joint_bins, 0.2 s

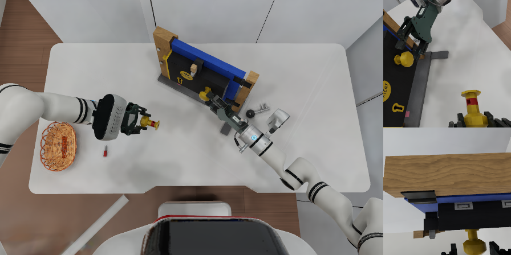R joints 14 104 -141 -56 22 -45 102, 414 -51 181, 71 70 -3, -2 -1 -100, 51. L joints -30 -79 104 88 92 75 270, 348 151 191, 12 -54 -83, -89 31 -33, 34. Camera 147 19 872, 25 -1 -97, -2 -100 1

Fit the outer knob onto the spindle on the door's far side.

117 104 133 65 131 191 117 222 151 123 114 111 111 119 204 0
